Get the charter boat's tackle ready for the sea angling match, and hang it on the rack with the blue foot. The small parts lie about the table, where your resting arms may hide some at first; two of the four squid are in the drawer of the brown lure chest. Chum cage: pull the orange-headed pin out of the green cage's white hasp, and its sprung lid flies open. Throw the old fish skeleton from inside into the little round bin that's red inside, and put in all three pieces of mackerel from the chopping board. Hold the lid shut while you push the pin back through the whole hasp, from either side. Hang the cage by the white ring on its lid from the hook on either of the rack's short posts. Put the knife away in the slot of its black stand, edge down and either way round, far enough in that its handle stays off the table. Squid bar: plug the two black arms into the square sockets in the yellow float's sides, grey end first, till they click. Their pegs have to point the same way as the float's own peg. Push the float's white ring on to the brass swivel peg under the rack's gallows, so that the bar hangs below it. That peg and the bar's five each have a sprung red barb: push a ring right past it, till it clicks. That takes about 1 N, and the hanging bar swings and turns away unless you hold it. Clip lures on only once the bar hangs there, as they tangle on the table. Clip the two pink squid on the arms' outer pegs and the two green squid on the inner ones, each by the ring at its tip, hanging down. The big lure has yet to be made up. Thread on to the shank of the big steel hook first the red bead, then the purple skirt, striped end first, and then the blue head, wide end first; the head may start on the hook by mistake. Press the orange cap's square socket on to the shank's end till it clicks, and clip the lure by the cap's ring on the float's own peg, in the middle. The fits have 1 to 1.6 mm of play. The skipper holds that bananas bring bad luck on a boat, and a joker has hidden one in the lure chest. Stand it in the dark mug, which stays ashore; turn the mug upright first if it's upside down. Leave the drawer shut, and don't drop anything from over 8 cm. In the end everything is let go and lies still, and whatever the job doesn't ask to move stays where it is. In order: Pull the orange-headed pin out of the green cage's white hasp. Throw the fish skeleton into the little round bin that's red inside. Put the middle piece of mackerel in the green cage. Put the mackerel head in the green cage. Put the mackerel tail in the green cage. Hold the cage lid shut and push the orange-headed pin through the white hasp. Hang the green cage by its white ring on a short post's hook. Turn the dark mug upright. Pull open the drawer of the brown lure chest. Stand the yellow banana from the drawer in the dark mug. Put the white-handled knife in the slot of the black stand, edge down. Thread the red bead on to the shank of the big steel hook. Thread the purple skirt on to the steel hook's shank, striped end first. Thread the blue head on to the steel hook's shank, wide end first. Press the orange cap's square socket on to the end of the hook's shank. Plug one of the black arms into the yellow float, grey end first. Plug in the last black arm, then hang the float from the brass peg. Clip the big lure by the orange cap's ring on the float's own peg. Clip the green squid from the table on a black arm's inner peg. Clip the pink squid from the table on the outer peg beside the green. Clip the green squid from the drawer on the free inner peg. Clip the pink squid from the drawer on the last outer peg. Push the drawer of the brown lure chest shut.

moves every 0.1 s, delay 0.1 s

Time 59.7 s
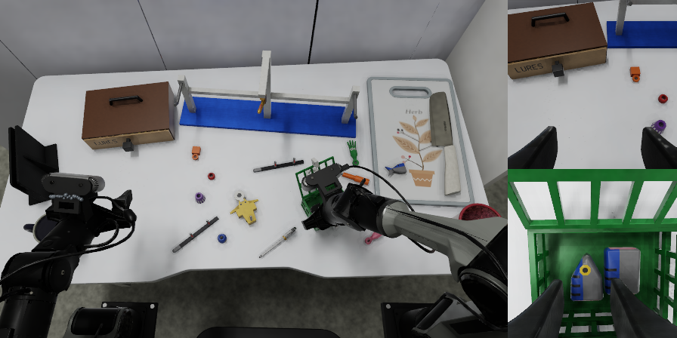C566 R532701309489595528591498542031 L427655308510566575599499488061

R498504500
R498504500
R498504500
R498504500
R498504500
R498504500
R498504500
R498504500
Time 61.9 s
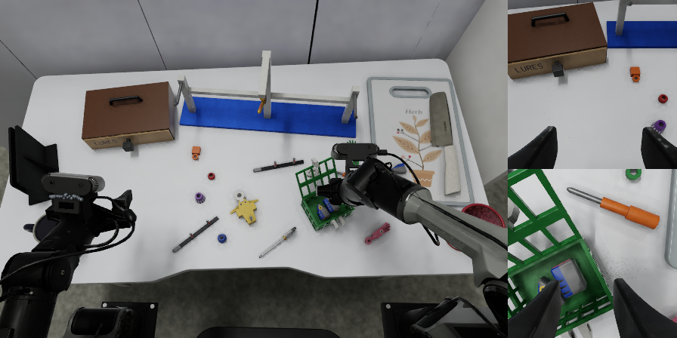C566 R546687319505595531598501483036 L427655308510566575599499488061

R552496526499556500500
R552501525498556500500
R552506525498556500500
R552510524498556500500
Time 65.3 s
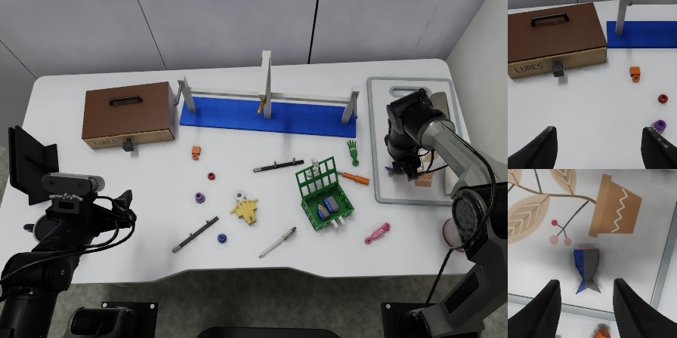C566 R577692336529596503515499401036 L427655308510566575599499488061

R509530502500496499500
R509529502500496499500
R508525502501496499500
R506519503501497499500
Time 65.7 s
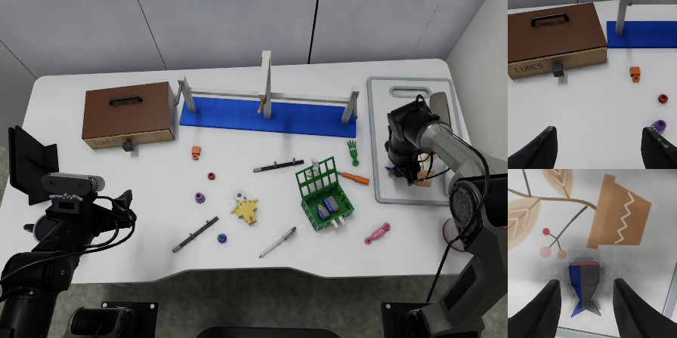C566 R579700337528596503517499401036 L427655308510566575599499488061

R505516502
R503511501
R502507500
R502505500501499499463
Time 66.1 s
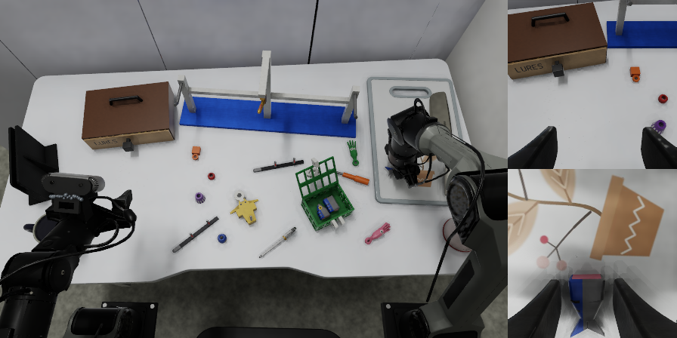C566 R580703337529596504518499402036 L427655308510566575599499488061

R501504500501499499463
R501504500501499500476
R501504500500499500476
R501504500500498500476
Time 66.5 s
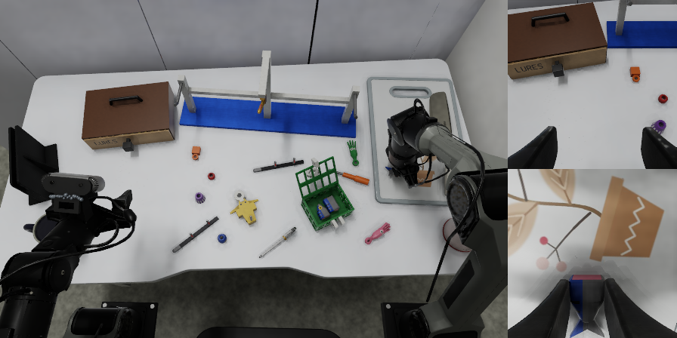C566 R581703337529596504518499402024 L427655308510566575599499488061

R501504500
R501504500
R501501500
R501497500
R501498500
hold
R500498500
R500498500
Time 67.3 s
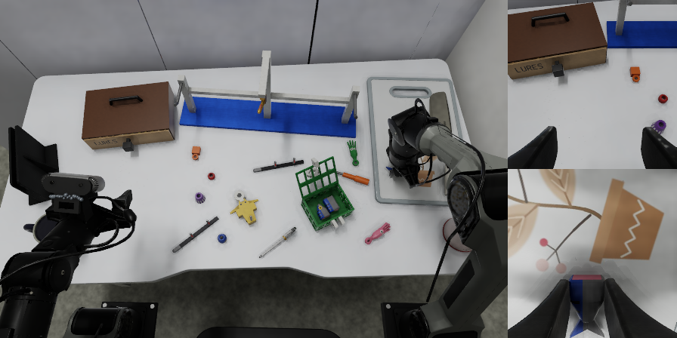C566 R581703337529596504519499402024 L427655308510566575599499488061

hold
hold
hold
hold
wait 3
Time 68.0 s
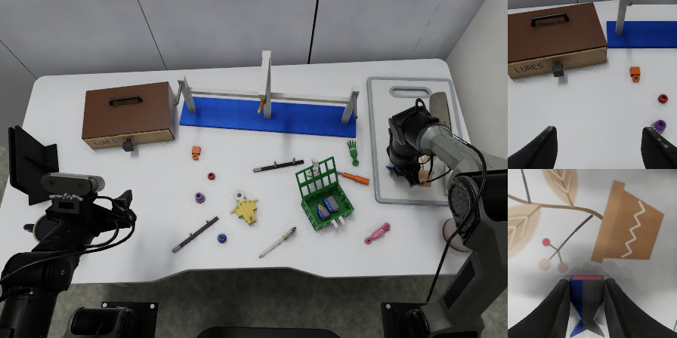C566 R581703337529596504519499402024 L427655308510566575599499488061

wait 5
R499491500
R499482500
R488467495500487499490
R476456491500474499490
R463449486500460499490
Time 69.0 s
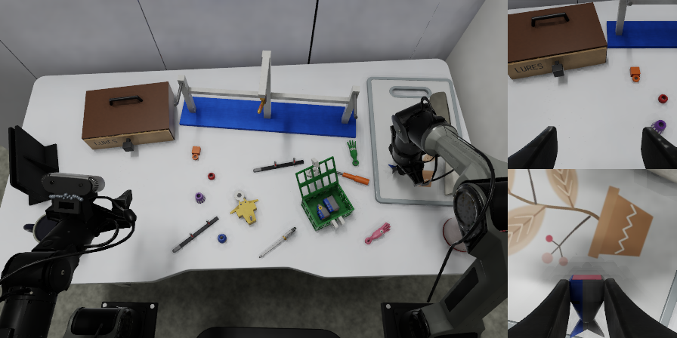C566 R579693336528595509530501405024 L427655308510566575599499488061

R456449481499452499490
R453456479498448498490
R452462478498447498490
R450481477498446498490
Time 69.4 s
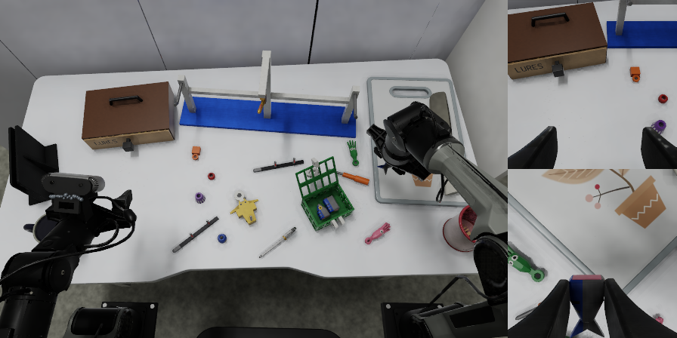C566 R564677330519595524576501435024 L427655308510566575599499488061

R450497477499445498490
R448519478499444498490
R445533481501443500490
R445542483502444501490
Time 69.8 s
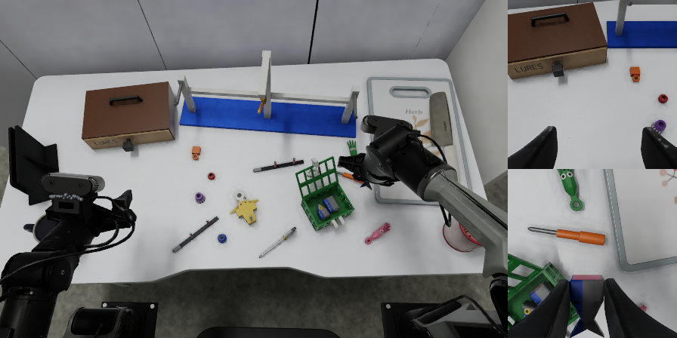C566 R549680321504596528600498493024 L427655308510566575599499488061

R446545484502446501490
R461545490501462501490
R475542495501478501490
R487532499501491501490
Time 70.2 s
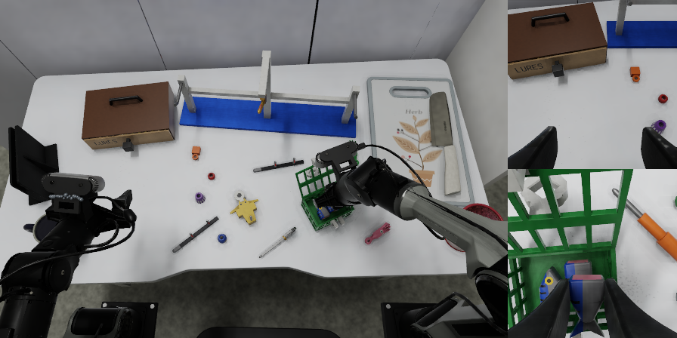C566 R537695316490596527592499540024 L427655308510566575599499488061

R492523501501496501490
R494513502
R495507502
R496504502501499500514
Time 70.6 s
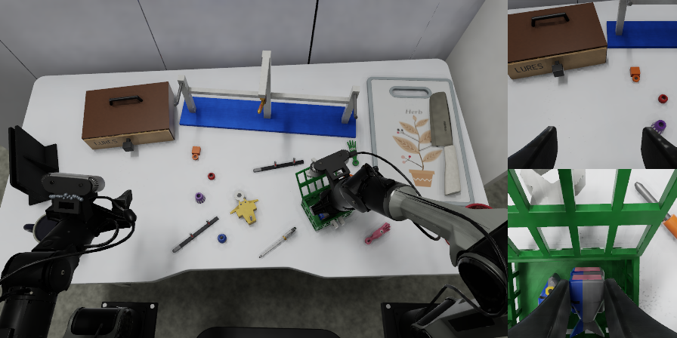C566 R536700316488596527591499542024 L427655308510566575599499488061

R496503502501499500507
R496503501
R496503501
R496504501
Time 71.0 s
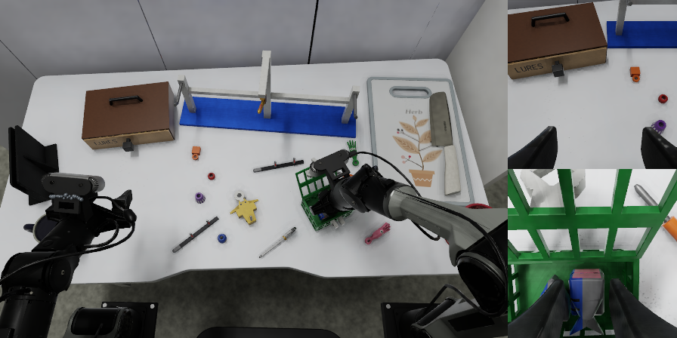C566 R536700317488596527591499542031 L427655308510566575599499488061

R496504501
R496503501
R497503500
R497503500
R497503501
R496503501
R496503501
R496503501
R496503501
R496503501
R497502501
R498501501
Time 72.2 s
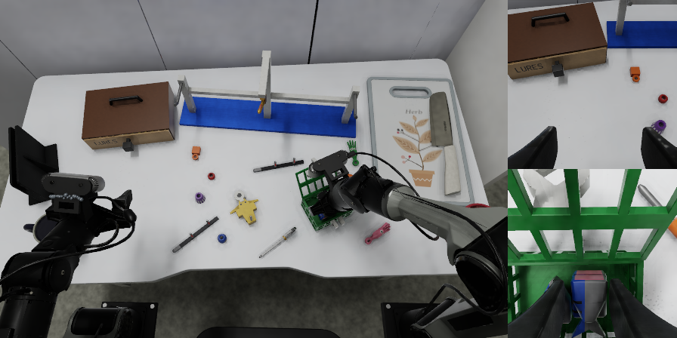C566 R536701316488595527591499542031 L427655308510566575599499488061

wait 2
R499486501
R499473501
R500468500
R500470499
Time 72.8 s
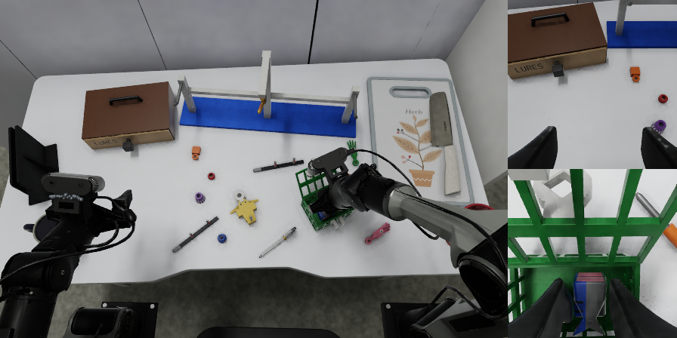C566 R536695317488595528590498543031 L427655308510566575599499488061

R501481498
R500489498
R500494498
R500494499
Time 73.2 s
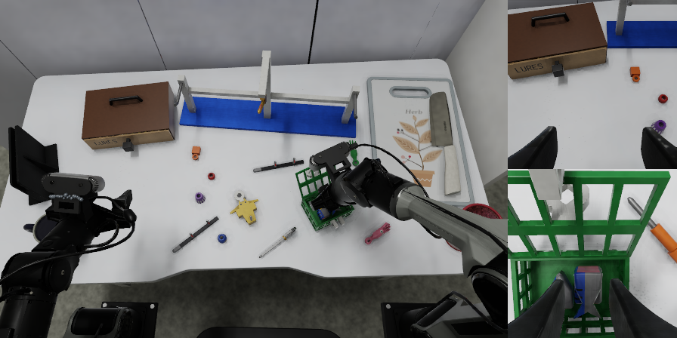C566 R536692317489595528590498543031 L427655308510566575599499488061

R499494499
R499494499
R499494499
R499494499
R499495499
R499496500
R500498500
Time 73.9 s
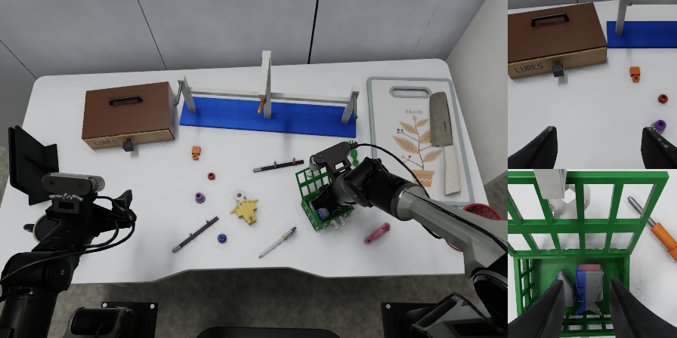C566 R536691317489595528591499542031 L427655308510566575599499488061

hold
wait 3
R506488503500495500500
R513477505500490499500
R521463509500483499500
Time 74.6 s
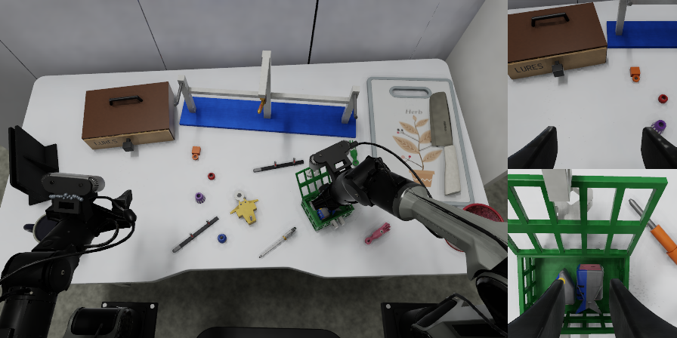C566 R536688318487595528588499547031 L427655308510566575599499488061

R527455510499478498500
R529460511499475498500
R529469510498474498500
R528492510498474498500
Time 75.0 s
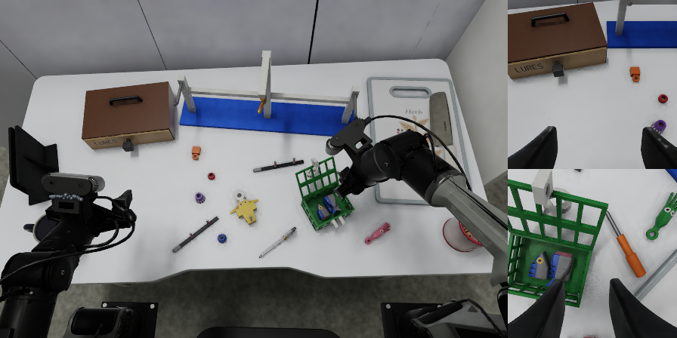C566 R546674322482596523573498568031 L427655308510566575599499488061

R528510510498474498500
R527533511498475498500
R527548512498475498500
R524549511499479499500
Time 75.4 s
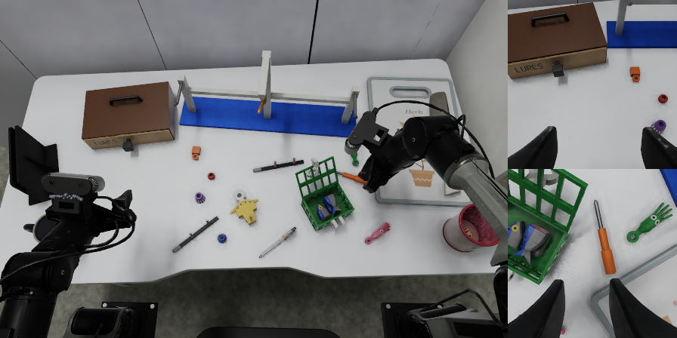C566 R555680326477596515550499586031 L427655308510566575599499488061

R520545509500482499500
R515533507500488499500
R511525505500492499500
R507516503500496500500
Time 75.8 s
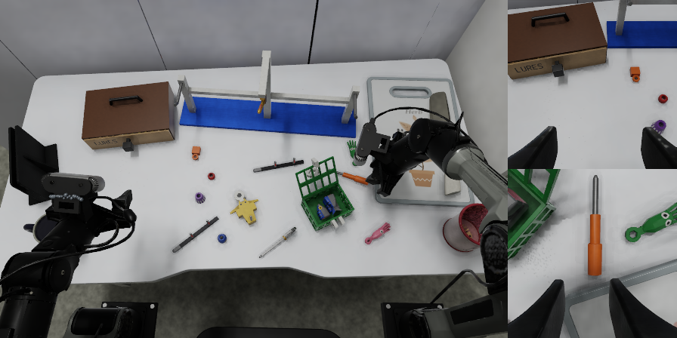C566 R560691328476596511534498594031 L427655308510566575599499488061

R504511501
R503508499
R502508499
R503508499
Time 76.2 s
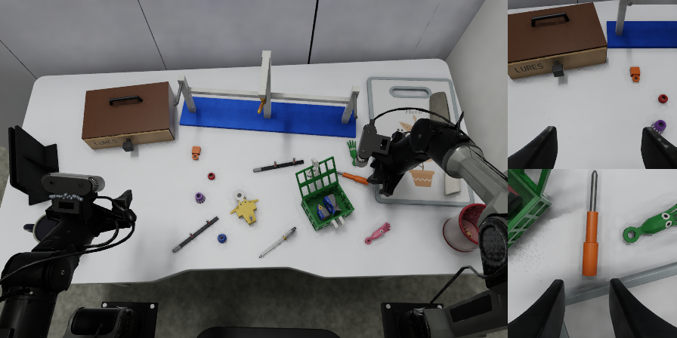C566 R561692329475596511532498595031 L427655308510566575599499488061

R503507499
R502507499
R502507499
R502507499
R502507498
R502507499
R502507499
R502507499
R502507499
R502507499
R502505499
R501503499
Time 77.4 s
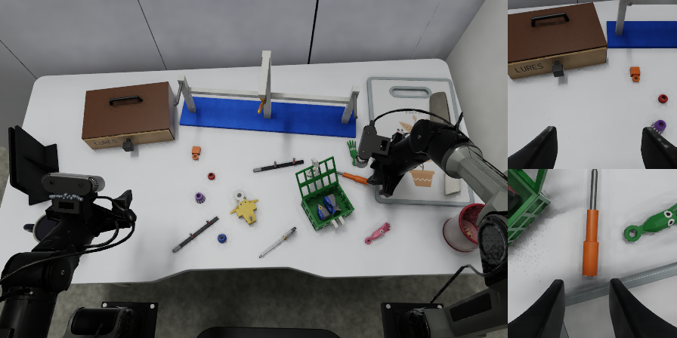C566 R561693329475596510533498594031 L427655308510566575599499488061

hold
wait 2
R500508501499501500500
R499515502499502500500
R497523503500504500500
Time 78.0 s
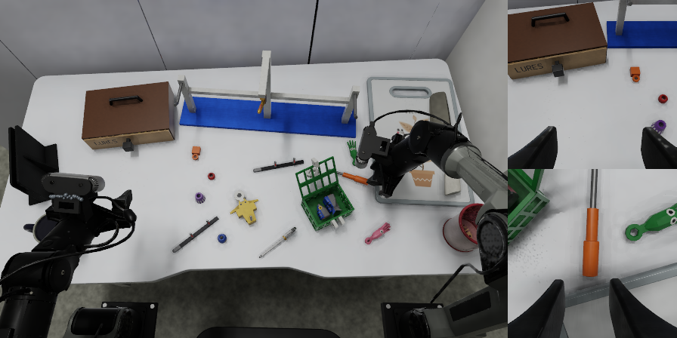C566 R561694329475596510533499594031 L427655308510566575599499488061

R496528504500505500500
R495525504500504500500
R495521504
R495515503
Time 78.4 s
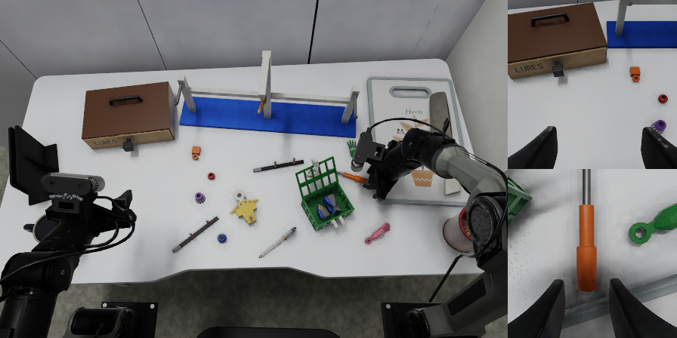C566 R561704330476597510538499593031 L427655308510566575599499488061

R495512502
R495507501
R496503500
R496501500500499500469
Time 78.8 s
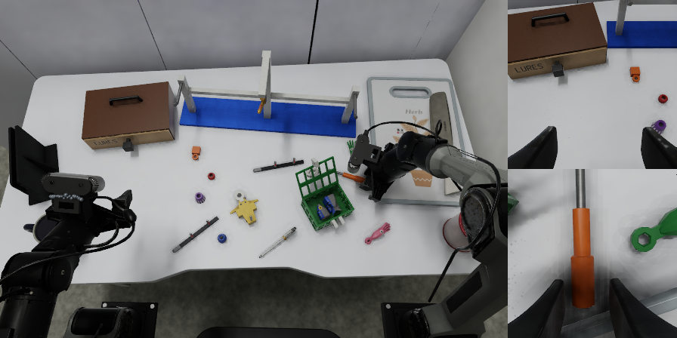C566 R560707331476597511539499592031 L427655308510566575599499488061

R497500499500499500469
R497500499500499500484
R497500499500499500486
R497500499500499500486
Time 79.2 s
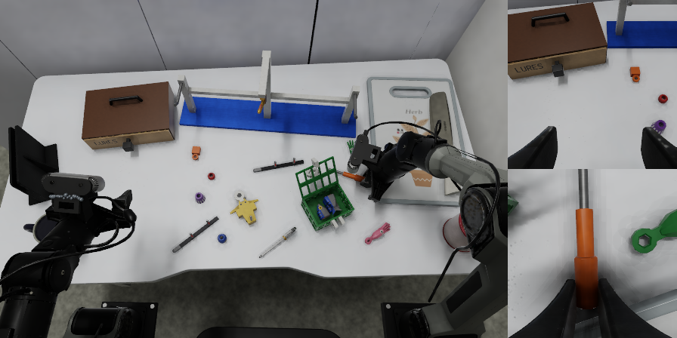C566 R560707331476597511539499592014 L427655308510566575599499488061

R497500499500499500486
R498500499
hold
R499496499
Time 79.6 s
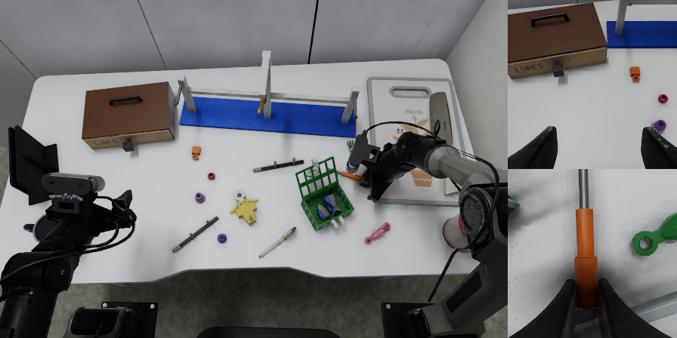C566 R559707331476596511539499592014 L427655308510566575599499488061

R499493499
R499493499
R500494500
R500494500
R500495500
R500495500
R500495500
R500495500
R500495500
R501496500
R501497501
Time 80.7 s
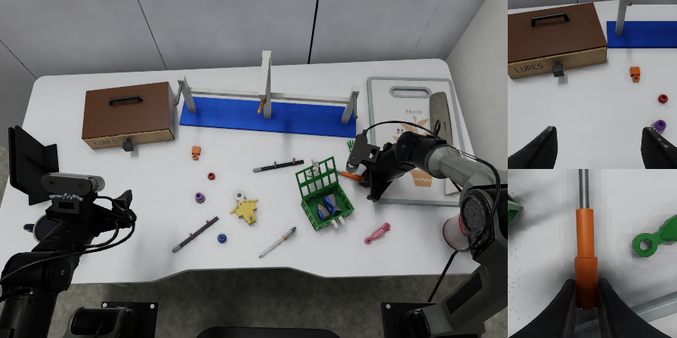C566 R559706330476596511539499592014 L427655308510566575599499488061

R501498501
R501498502
R501498502
R501498502
R501498502
R501498502
R501498502
R501498502
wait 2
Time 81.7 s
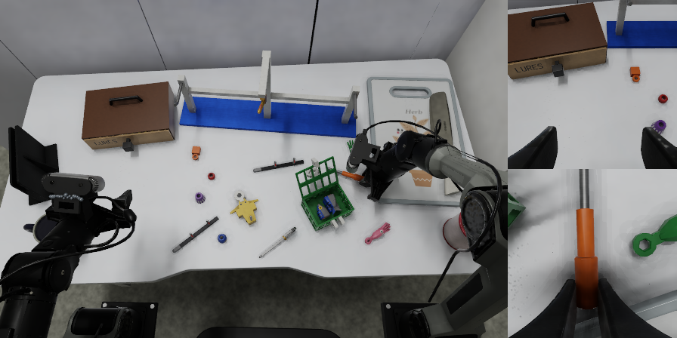C566 R559705331476596511538499592014 L427655308510566575599499488061

hold
hold
R500491500 L496496487500500500460
R500482500 L491492474499500500460
R495464505504497500490 L489496478493502499460
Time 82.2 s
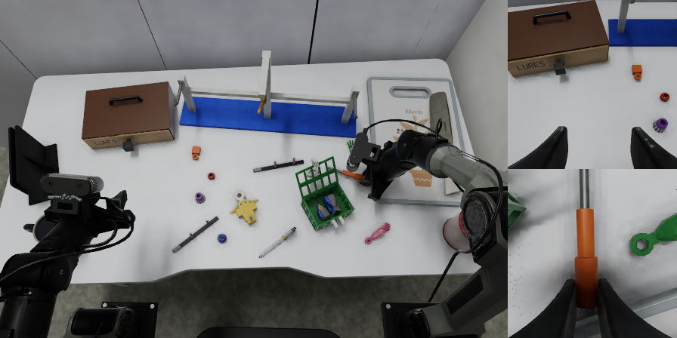C566 R559703331476596511538499592014 L424655305508567574599499490026

R491451509506494500490 L491501488488505497474
R487442513509491500490 L503511516485508498491
R486439515510490500490 L514520538484509500500
R498450513510494496490 L528523549488509503500
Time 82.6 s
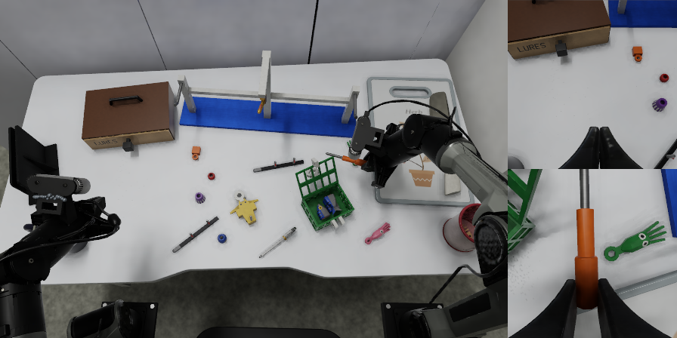C566 R557687335475595518532491594014 L423656306514575565599496484000

R511461512510498491490 L534522551492509506500
R533479510509506484490 L544520545497510506500
R549490510509512480490 L551519539499511505500
R559494511511515477490 L556519531501512504500
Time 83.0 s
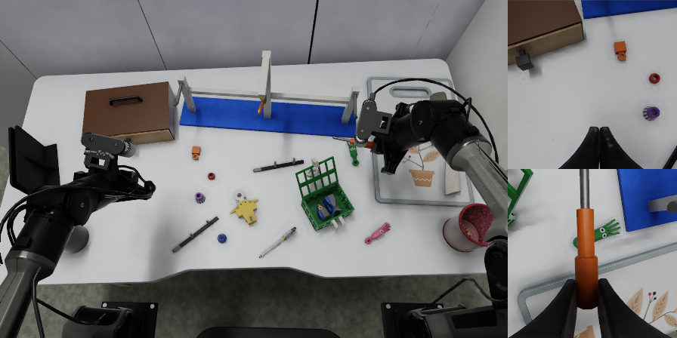C566 R564674338489595528530476592014 L438666323517584552596499471000

R563494512514515476490 L560518526502512503500
R564488514519513477490 L563518518503513502500
R561483515522511478490 L565518512503513500500
R551478514525504481490 L566519505503513499500
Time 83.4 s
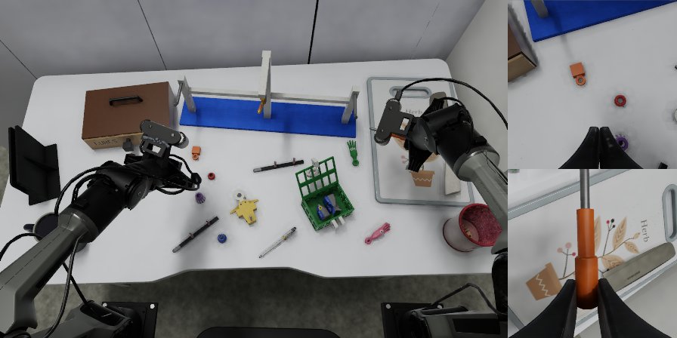C566 R581672341517590541534456583014 L456673329521584550591503458000

R542476512526498483490 L566519500502514499500
R518488499522484488490 L566519493502514499500
R497500486517473493490 L565519489501514498500
R473514471511465498490 L563516490501514498500
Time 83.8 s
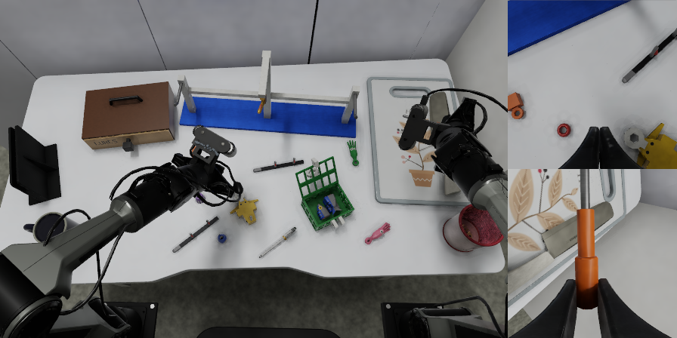C566 R594666340528569566515429568014 L480681328530583547582503442000

R459522462508462501490 L561513494500514498500
R450522456508462501490 L560508506499513499500
R446520454510463501490 L559504515499513500500
R447520455507466504490 L557500525498512501500
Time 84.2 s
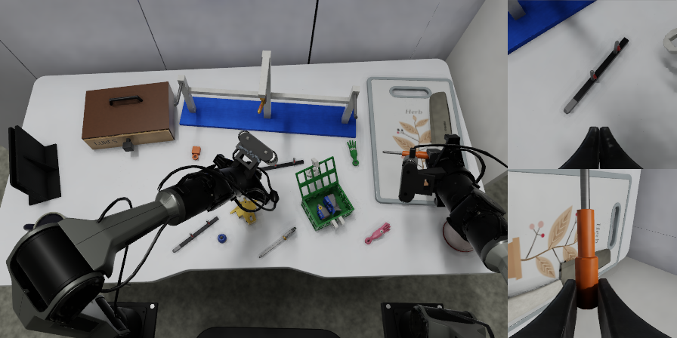C566 R581673326498563577488423563014 L501685330538583541572501431000

R449522456504470507490 L554498531497512502500
R456531460498473511490 L546498528496510503500
R462539463493474512490 L537498524496509503500
R472546470489474514490 L524499516496506503500
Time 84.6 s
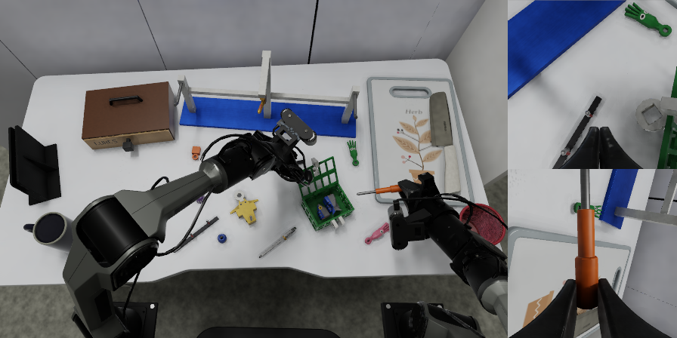C566 R569682313470561573477421557014 L518685340541584534563500422000

R477552473486474515490 L516499511497504502500
R479544481488478514490 L507500505498502501500
R480532490491483511490 L502500501
R484515501496490508490
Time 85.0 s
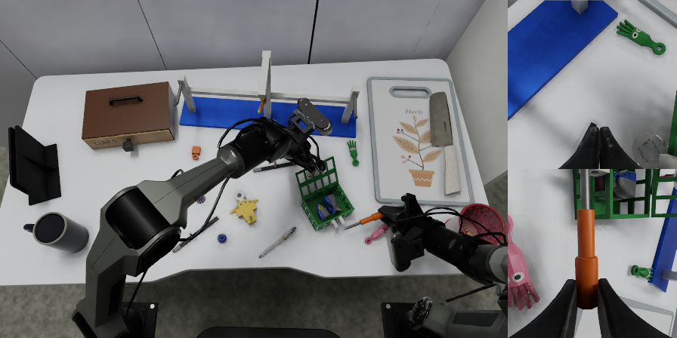C566 R564699307446567551472428564014 L523685343541586531560500420000

R485505505499495505490
R487499504501498504490
R491498502501500504490
R495499501500501504490
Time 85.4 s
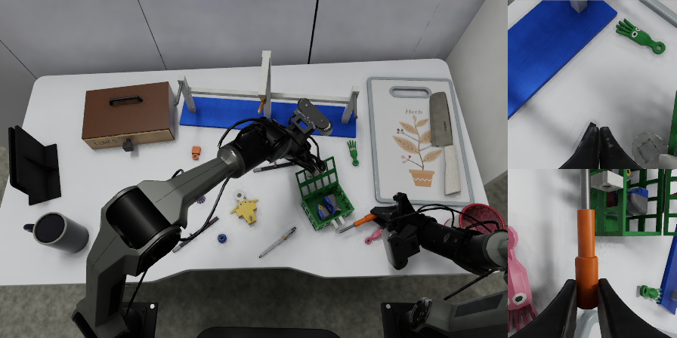C566 R562700308443567549470428563014 L523685343541586531560499420000

R495499500500500504490
R495499500500500504490
R495499500500500504490
R494498500500500504490
